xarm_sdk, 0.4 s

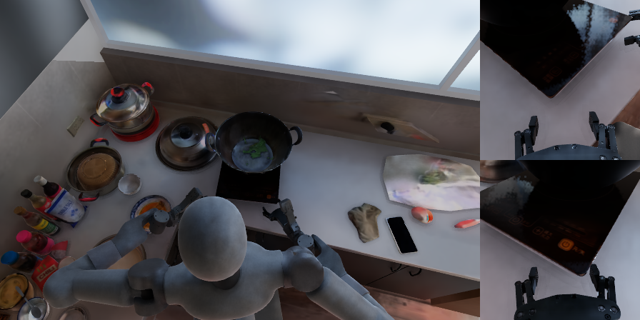R 331 -215 37, 86 33 -38, 37 -93 3, 70. L 363 64 61, 45 -72 -54, -85 -52 -1, 69. Camera -155 -46 1235, 53 -4 -85, -11 -99 -3
right.set_servo_cartesian([330.7, -214.6, 37.2, 176.0, -67.6, 25.5])
right.set_gripper_position(850)
left.set_servo_cartesian([362.6, 64.2, 61.2, -178.8, -57.4, -59.5])
left.set_gripper_position(838)

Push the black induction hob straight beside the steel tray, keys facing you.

right.set_servo_cartesian([330.8, -214.7, 37.1, 176.1, -67.7, 25.4])
left.set_servo_cartesian([351.3, 62.4, 58.2, -179.2, -57.2, -58.9])
left.set_gripper_position(848)
